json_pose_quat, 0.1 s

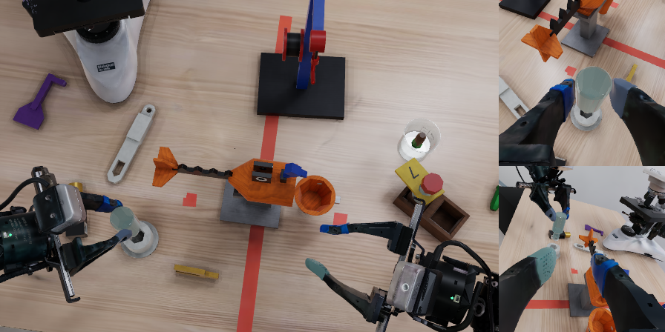R 202 -77 218, 23 97 -7, 93 -20 31, 34. L 225 162 129, 41 -77 -49, -88 -47 0, 30. Camera 56 -18 910, 31 4 -95, 12 -99 0
{"right": {"position": [0.202, -0.077, 0.218], "rotation": [0.335, -0.496, -0.538, -0.593], "gripper": 0.034}, "left": {"position": [0.225, 0.162, 0.129], "rotation": [0.263, 0.739, -0.445, 0.433], "gripper": 0.030}}

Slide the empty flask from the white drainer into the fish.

{"right": {"position": [0.202, -0.077, 0.219], "rotation": [0.335, -0.496, -0.538, -0.594], "gripper": 0.035}, "left": {"position": [0.222, 0.139, 0.146], "rotation": [0.301, 0.722, -0.422, 0.459], "gripper": 0.000}}
